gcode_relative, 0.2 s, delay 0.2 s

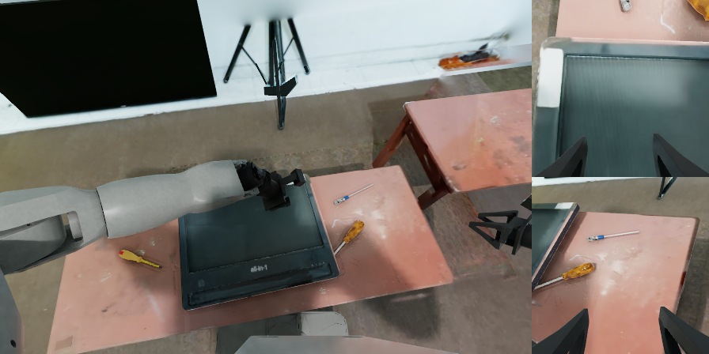R 389 -503 228, 57 58 -58, 50 -81 -32, 55. L 498 5 138, 13 -50 -86, -97 -24 0, 50. Base. Camera 162 62 898, 47 0 -88, 0 -100 0

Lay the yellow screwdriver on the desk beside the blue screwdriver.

T1 G91 G1 X0.0 Y0.0 Z0.0 A0.0 B0.0 C0.0 S55.2
T2 G91 G1 X-15.5 Y55.1 Z-1.6 A0.3 B-0.3 C-3.8 S50.6
